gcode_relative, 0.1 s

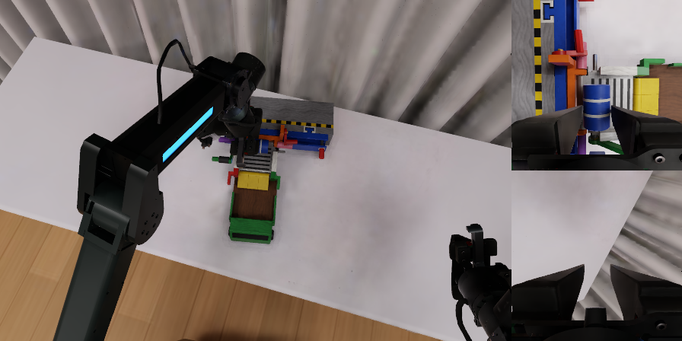R 314 -300 201, 71 -3 -70, 66 37 65, 28. L 494 76 83, 6 -25 -97, -99 -11 -4, 32. Camera 149 6 763, 38 7 -92, 20 -98 0

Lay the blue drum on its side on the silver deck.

T1 G91 G1 X0.0 Y0.0 Z0.0 A0.0 B0.0 C0.0 S29.2
T2 G91 G1 X0.2 Y0.7 Z-1.2 A0.0 B0.0 C0.0 S0.0
